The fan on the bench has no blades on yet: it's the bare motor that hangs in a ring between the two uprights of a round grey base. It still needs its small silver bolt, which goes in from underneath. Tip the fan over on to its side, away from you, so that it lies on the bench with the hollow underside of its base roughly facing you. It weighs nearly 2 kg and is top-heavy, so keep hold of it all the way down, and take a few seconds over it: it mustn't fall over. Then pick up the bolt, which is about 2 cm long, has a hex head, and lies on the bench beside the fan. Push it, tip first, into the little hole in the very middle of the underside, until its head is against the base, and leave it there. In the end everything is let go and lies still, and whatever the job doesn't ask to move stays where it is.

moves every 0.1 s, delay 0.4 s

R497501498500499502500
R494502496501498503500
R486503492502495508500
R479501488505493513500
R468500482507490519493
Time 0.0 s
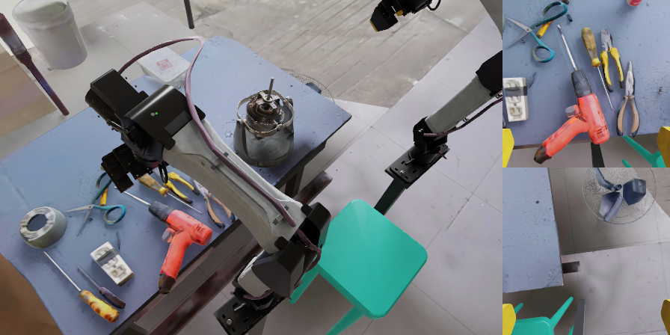C557 R590639455472589535578500563094 L451638341470588536576500565094

R461499480508488523493
R456498481509487525493
R454496483509487527500
R453495484509487528494
R453493484509487529495
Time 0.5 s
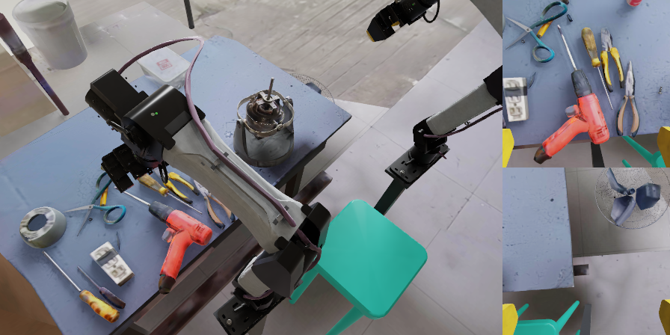C557 R584645447457584534571507570087 L451638341470588536576500565094

R452491484510486529494
R452489483510486530500
R453487483510486530494
R454485483510487530495
R454483482510487531494
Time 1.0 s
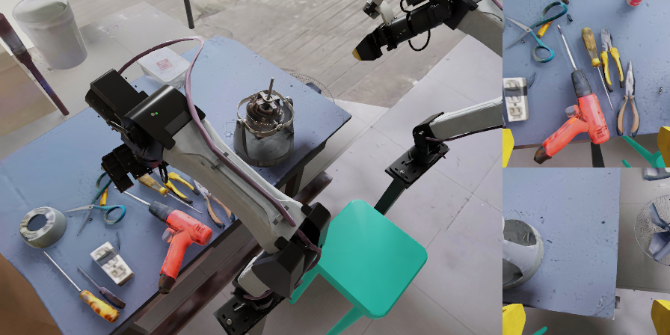C557 R569651438432567529554519582079 L451638341470588536576500565094

R454482481510487531500
R455480481511487532494
R456477481511487533500
R457476481511486533494
R458476480511486533500
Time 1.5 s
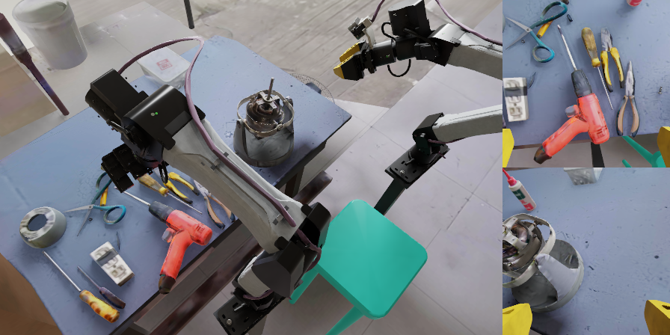C557 R555657430414547520535525590071 L451638341470588536576500565094

R460473478511486534494
R465470478511487533500
R475466483510491529500
R480463486509492528500
R484465487508493526500
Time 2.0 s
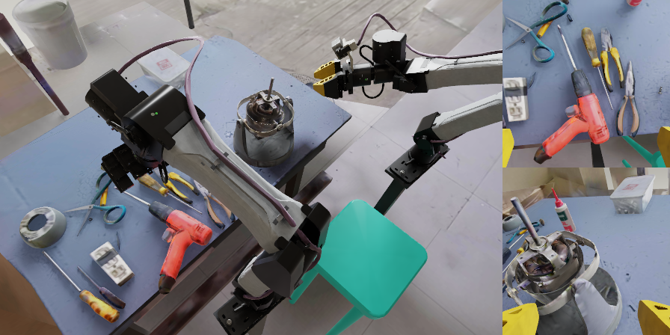C557 R538664421402520505510526596062 L451638341470588536576500565094

R486474487507493522500
R491478487505494518500
R494478488505494516495
R495480490504495514495
R495484490504495512500
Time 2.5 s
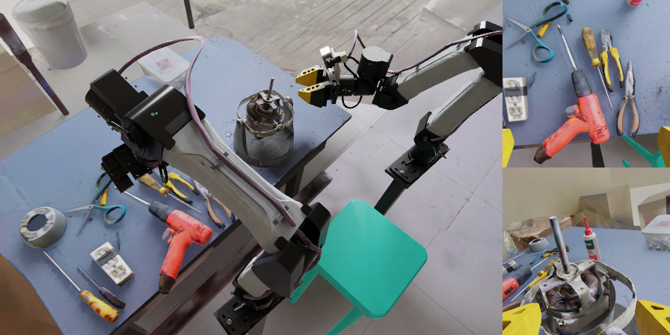C557 R529662417400500498498521598061 L451638341470588536576500565094

R494486490503495511500
R495485492503496510500
R495485493502496510500
R495484494502497510500
R495484495502497509500
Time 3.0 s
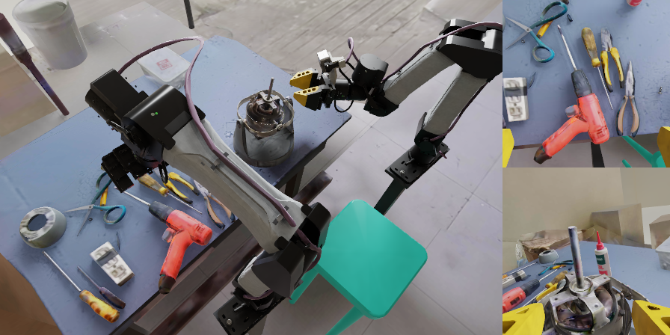C557 R527661414401490492491517598056 L451638341470588536576500565094

R497485496502498507500
R498485497502498506500
R499487497501498505500
R499488497501498505500
R499488497501498505500
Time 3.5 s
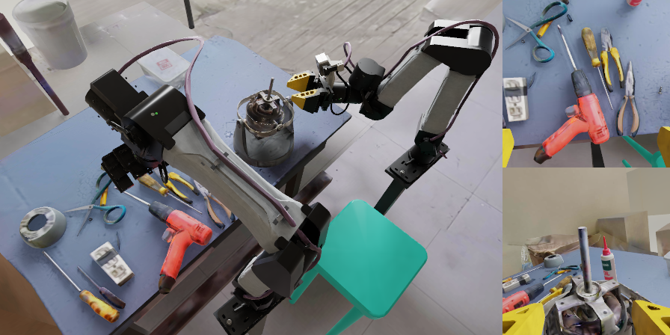C557 R525660413402485491488515598056 L451638341470588536576500565094

R499490497501499504500
R499495498
hold
hold
hold
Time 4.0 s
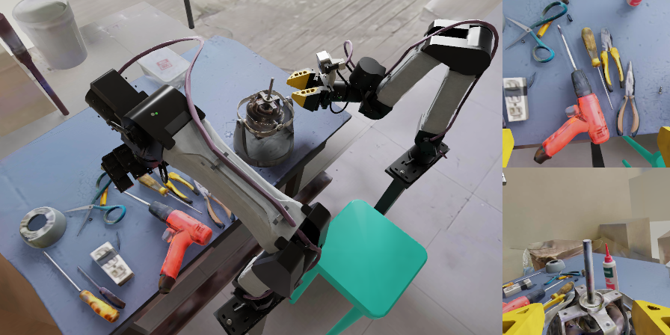C557 R525657412402482489487513598056 L451638341470588536576500565094

hold
R493501500
R486500499
R478500498501499499500
R475501500
R476504502501502498500
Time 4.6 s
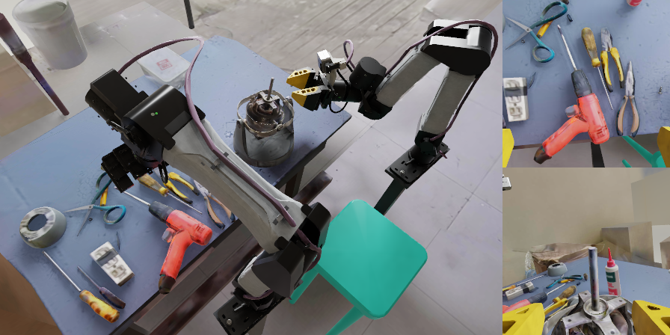C557 R524656412403480488485513598056 L451638341470588536576500565094

R481507503501503497500
R485508504501503497500
R487507505501503497500
R487506505501503497500
R488507503501503497500
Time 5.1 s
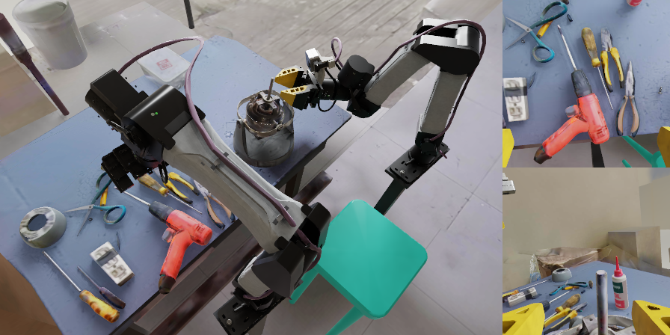C557 R516654410404478484482512598056 L451638341470588536576500565094

R489507503501503497500
R489507504501503497500
R489507504501503497500
R492507504501503497484
R495508504500503497484
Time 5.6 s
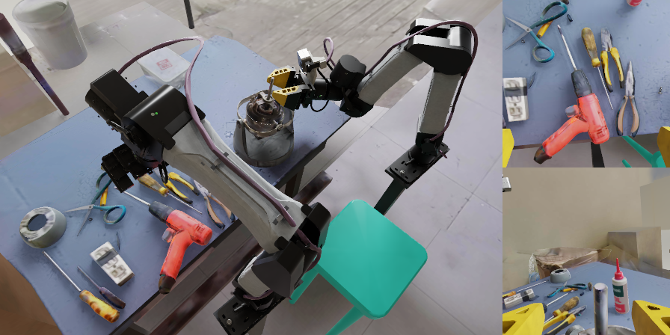C557 R512654410404479484481511598056 L451638341470588536576500565094

R497508504500503497491
R498507504500503497500
R498506504500503497500
R498506504501503497500
R499505504501503498460
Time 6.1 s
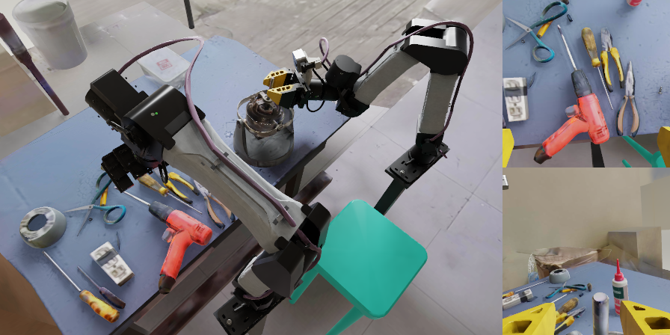C557 R509654410404479484482510598041 L451638341470588536576500565094

R499503502501502499460
R500501501500501499483
R500500498500499500494
R500500498499499500493
R500500498499499499493
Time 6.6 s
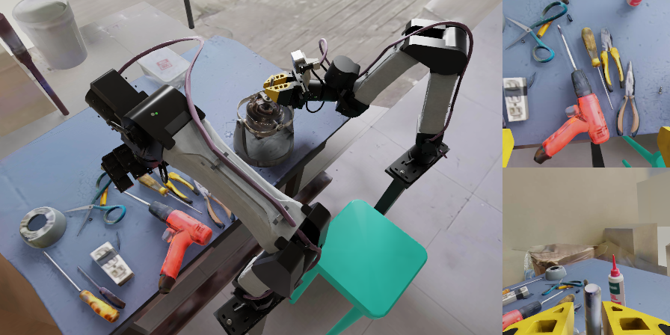C557 R509656411403481488486510598007 L451638341470588536576500565094

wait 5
R500495499
R500490499
R500483499
R501476499
R499471504497499501493
R497466509495499502493
R493463517491500502493
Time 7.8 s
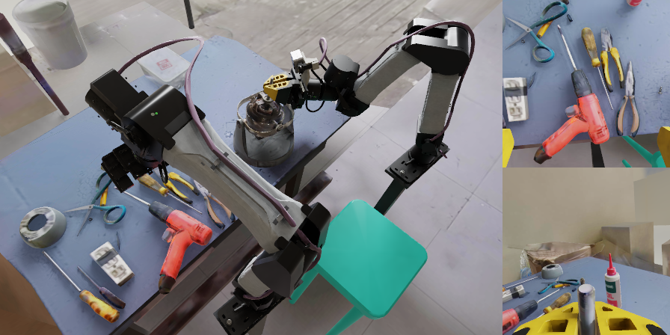C557 R508656411402485488486510598007 L451638341470588536576500565094

R490460523488500502493
R487459528487500502493
R486458531486501502493
R486459535486502503493
R485460538486503505493
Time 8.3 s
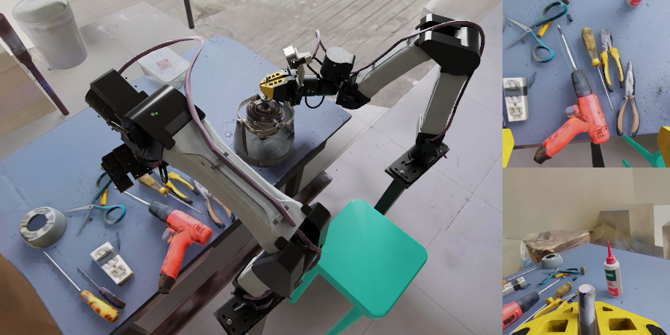C557 R505656413401495487486519597007 L451638341470588536576500565094

R484461542487504506493
R483464542487505505493
R483468542488505505493
R483471543488505504493
R482475543488505503493
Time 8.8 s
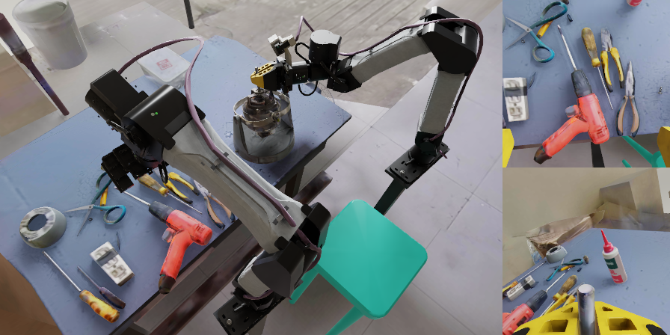C557 R499656421401506485489539592007 L451638341470588536576500565094

R482479544487505502493
R482483544488505502493
R483488544488505501493
R482492543489505501493
R482496543489505500493
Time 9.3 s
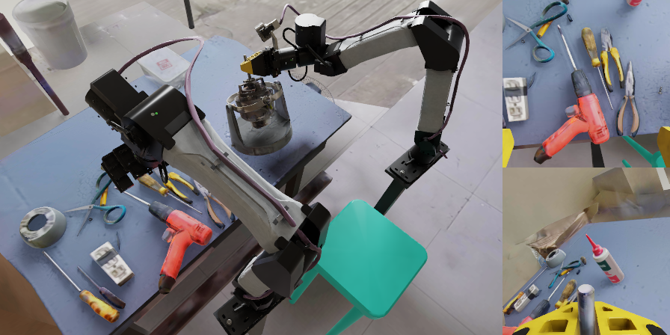C557 R492655431402513484494555584007 L451638341470588536576500565094

R482498542490505499493
R483500541490505499493
R485502539492505499493
R487502536493504499493
R487503534494504499493
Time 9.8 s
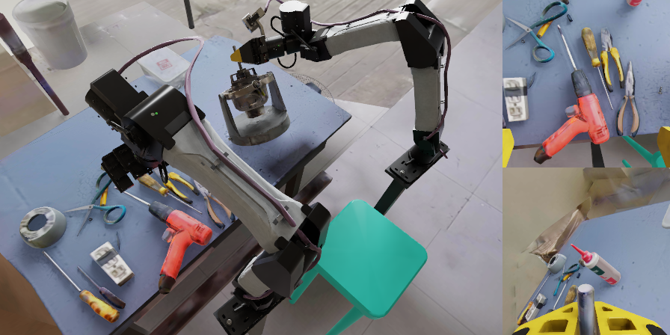C557 R485657442403519482501571570007 L451638341470588536576500565094

R488503533494503499493
R488504531495503499493
R489504530495503499493
R490504528495503499493
R491504526495502499493
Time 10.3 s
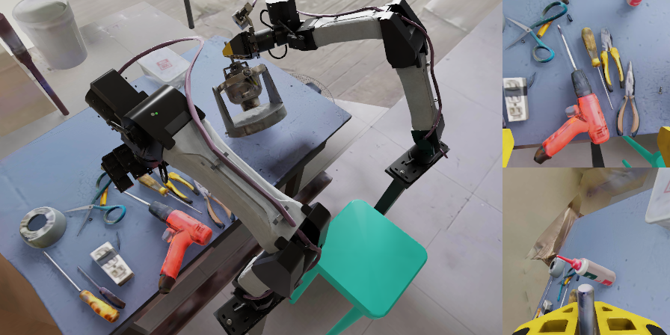C557 R480661450405526481510580559007 L451638341470588536576500565094

R492505524495502499493
R493506521495501499493
R494507518495500499493
R495508516494500499493
R497511513493499499493
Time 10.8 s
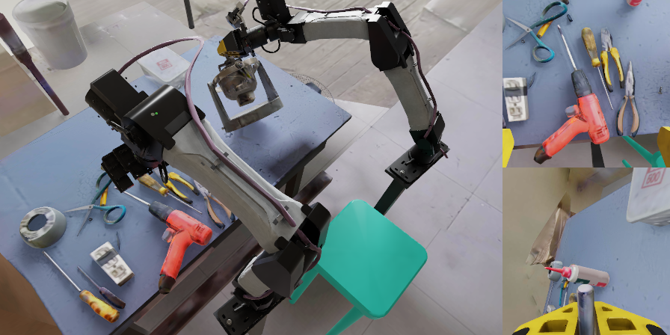C557 R476665457407532480519585548007 L451638341470588536576500565094

R498513510492498498493
R498516507491498498493
R499520503491497497493
R501523501490496496493
R501527498489495495493
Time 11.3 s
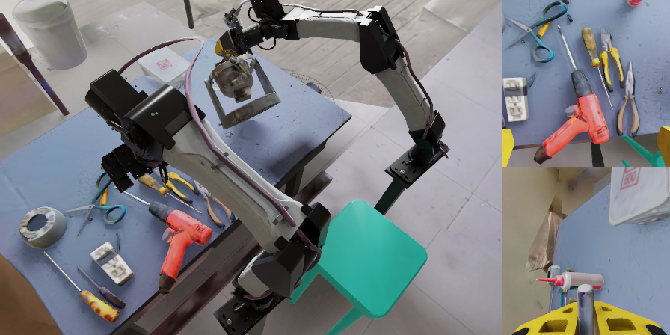C557 R474669461409535481526588540007 L451638341470588536576500565094

R502533495488494495493
R503537491487494494493
R503542487486493493493
R503545483486491493493
R502544479487490493493
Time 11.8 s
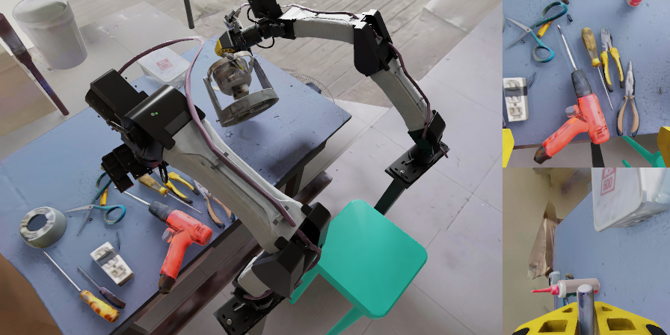C557 R474674467409538482532590530007 L451638341470588536576500565094

R502545475488489493493
R501543472489488494493
R500534472490488496493
R498516474493488501493
R494489479496489507493
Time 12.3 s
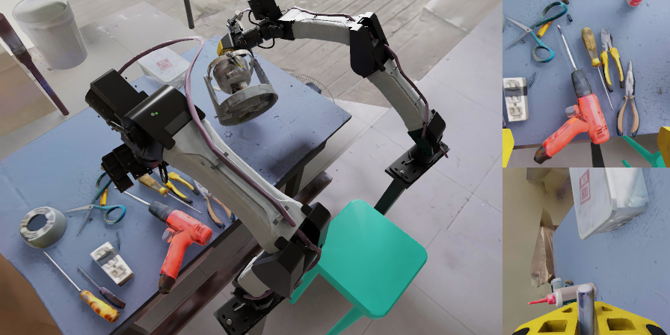C557 R476681470411542482538590519007 L451638341470588536576500565094

R492476483497491509493
R492479483498491511493
R492482483499490513493
R492482483500490513493
R492482483503491514493
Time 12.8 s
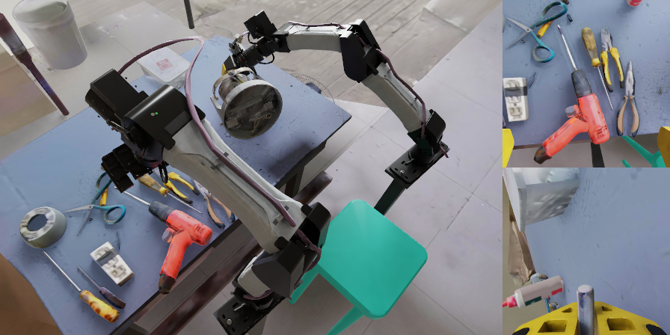C557 R478697466417550476549586513007 L451638341470588536576500565094

R493482484506492515493
R493481484508492514493
R492482485508492513493
R491483486507492511493
R491484486506493510493
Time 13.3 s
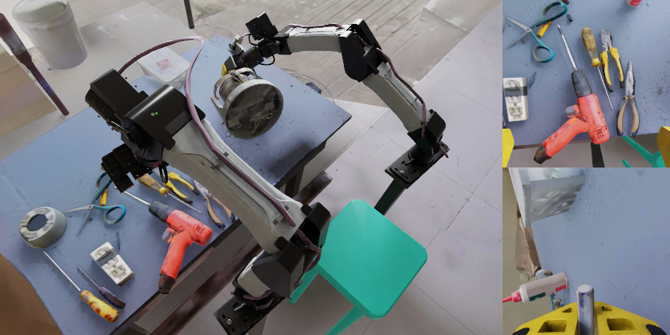C557 R478697466414545474543589513007 L451638341470588536576500565094

R492485487506493509493
R492485487506493509493
R492485488506494508493
R492486488505494507493
R493486489505495506493
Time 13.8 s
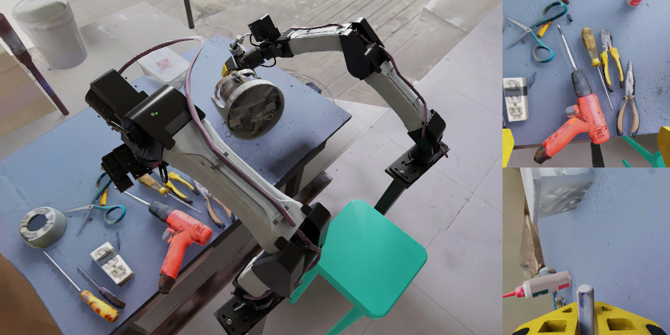C557 R478696465413541474538591515007 L451638341470588536576500565094

R495488491503496505493
R497490495502498503493
R499491498
R499492499
R500493500
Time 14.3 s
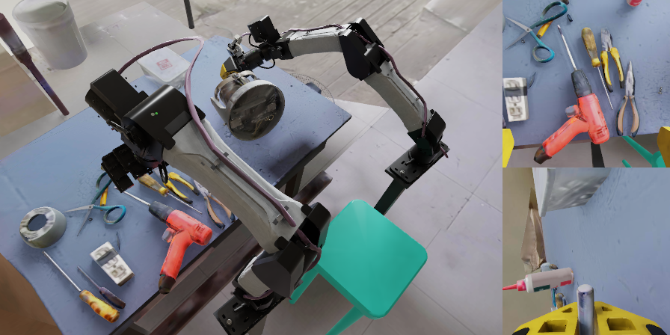C557 R476695463412538472533592521007 L451638341470588536576500565094

R500493500
R500493501
R500494501
R500494501498500501528 L503504502501501501500
R500494501499500501528 L506508505502501501500
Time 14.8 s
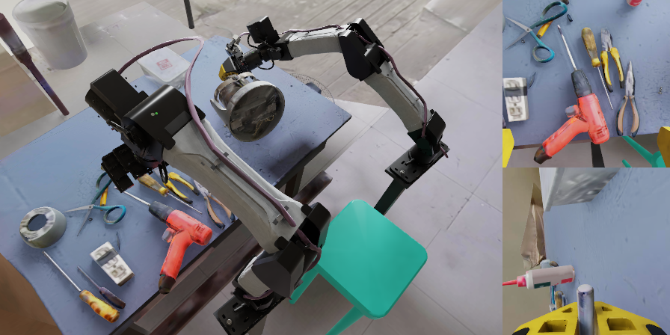C557 R476695462412538472532592523007 L451638341470588536576500565094

R505493503499500501521 L513518511505503503489
R513500514500503499500 L519523517508504505489
R514501515500503499500 L514516515508503506494
R520497517 L511514518510502507488
R525494520 L509516522512502508488
R531491522 L516525524512503508494
R536486521 L517525525513503509488
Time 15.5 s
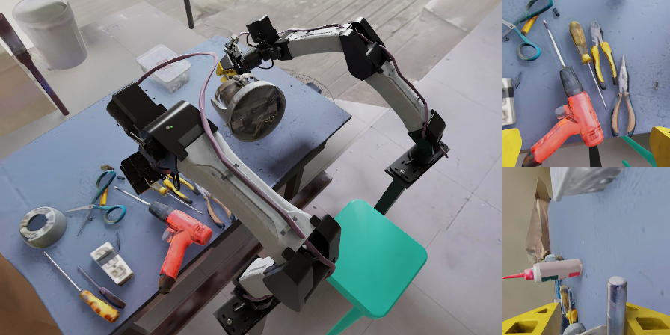C557 R476692459412536469531593522034 L458647344471586542580499559081

R541480523 L514521527515502510488
R544475525502502501500 L513520528516501509494
R533484524503503501500 L504509522513499507500
R533498522501504498500 L505509522513499507488
R536513519499504494500 L507511523514500508488
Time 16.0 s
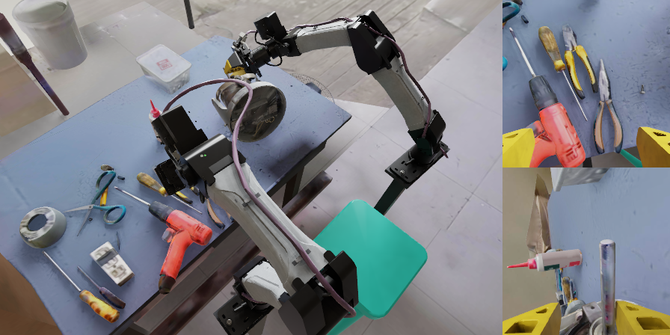C557 R485688459413536467531593520035 L468659351470580552585498552061

R542516520498504492500 L516521525514502509494
R534515521498504493500 L509511519511500507500
R533510522499505494500 L506508521513499507488
R532510519499504494500 L507508523515499507488
R536511517498504493500 L514519524515501508493
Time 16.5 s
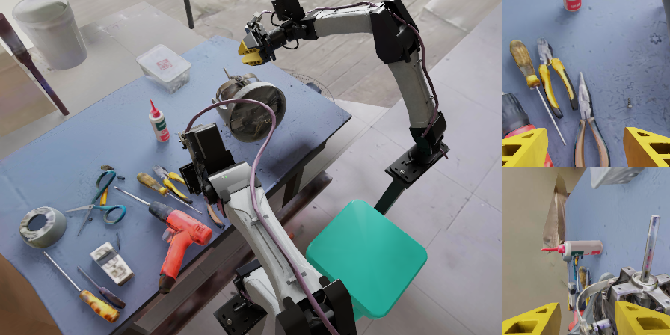C557 R495674461411532467525594524035 L475670357469572562588498547049

R537509519498504494500 L516523524514502507489
R537509520498505494500 L512520525516500507489
R532513518497504494500 L506514523515499506494
R529516516497504493500 L503514520515498505500
R526519515497504493500 L500511518514497505500
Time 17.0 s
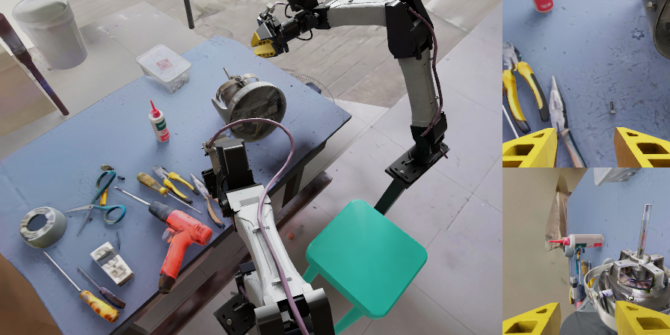C557 R506665464411532468524594525035 L483684364469564571592500540030

R523520514497504493500 L500509515513498504500
R520521515497504493500 L498506512511498503500
R517522515497504494500 L497502510511497502500
R515522515497504494500 L497502509509498501500
R514521515497504494500 L498501506507498501500
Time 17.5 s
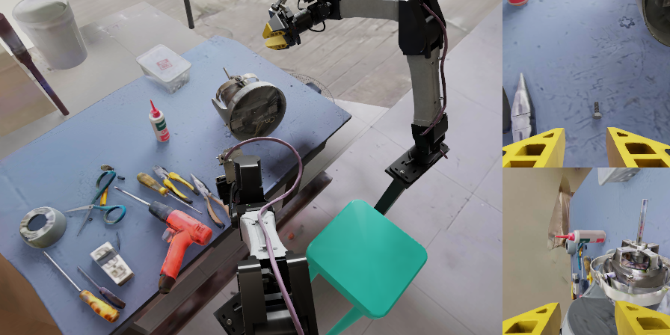C557 R512662465411532468524594525035 L487696368468559574592502538026

R513521515497505494500 L498500505507498501500
R513521516498505494500 L498500504506498501500
R512520516498505494500 L498503503505498501500
R512521516498505494500 L499504503504499500500
R512522517498505494500 L499501502504499500500
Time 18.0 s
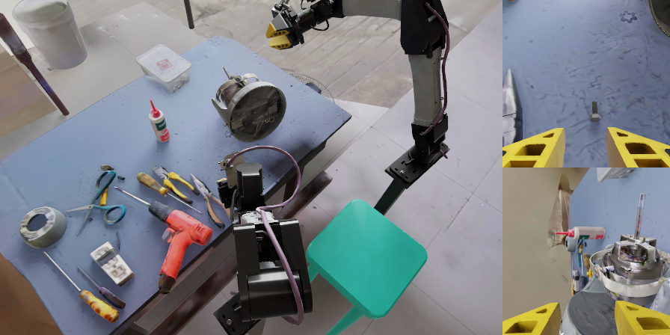C557 R513662465411532467525594525035 L486700369466554577592501539026

R509520515498505495500 L499500502504499500500
R505519510498503496500 L499500502504499500500
R500518505498502496500
R499516502498501497500
R499514501498501497500 L499498500
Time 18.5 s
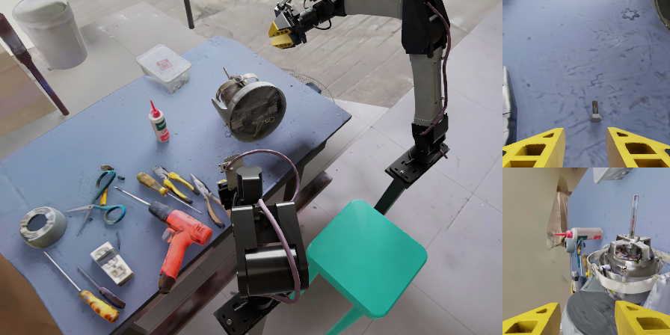C557 R516662468411533469527593523035 L486702370466553578592501540026

R499509500
R499504500
hold
hold
hold
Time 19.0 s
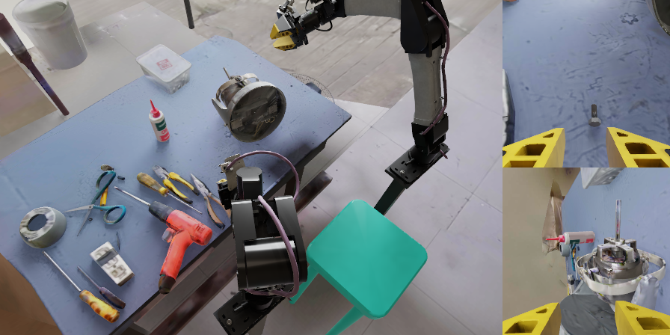C557 R517667469411536471531593522035 L486703370466551579592500540026

hold
hold
L500505502
L500508504
L500511508498500500500
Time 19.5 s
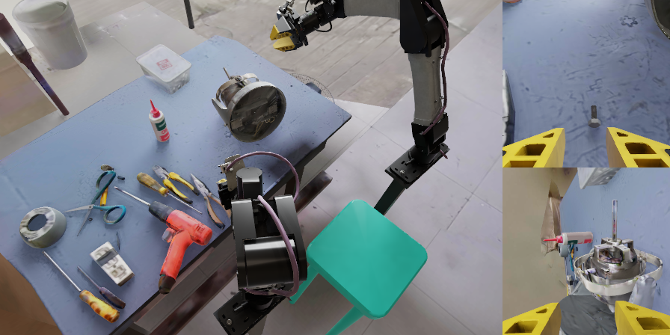C557 R517667469412536471531593522035 L486702370466551579592499540026

L500508511
L500503513
L500500515504500500500
L500501512
L501503511501501500500
L501505509
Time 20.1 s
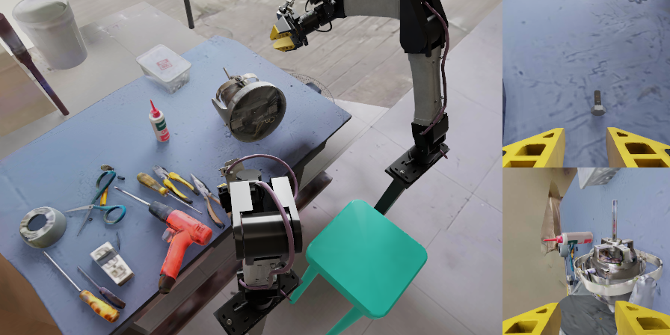C557 R517667469412536471531593522035 L485708371466554577591501540026

L501507507
L502507505
L502507503
L502506501497501499500
L502505501497501499500
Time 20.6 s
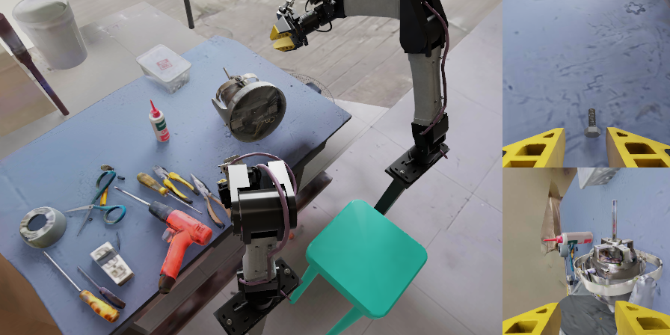C557 R517667469412536471531593522035 L485709375465551579591500541026

L502505500497501499500
L502505500497501499500
L502505500497501499500
L502504500
L502504500
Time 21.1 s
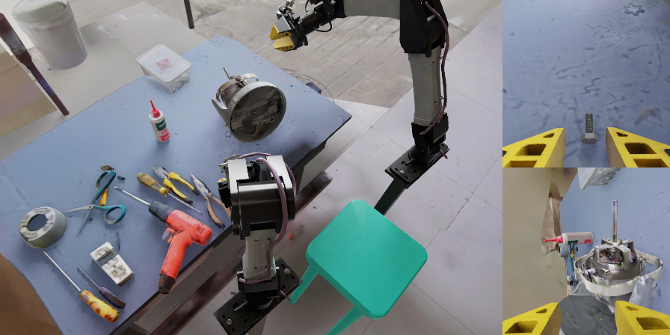C557 R517667469411536471531593522035 L485710375465551579591500540026

L502504499
L502504498
L501504498
L501504498
L501503498
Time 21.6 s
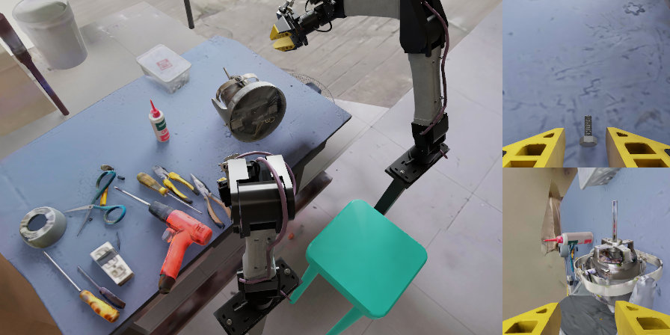C557 R517667469411536471531593522035 L485710376465552578591500541026

L501503497
L502502498
L502501498
L502501498499500500474
L502501498499500500474
L500501498499499500491
L500501498499499500492
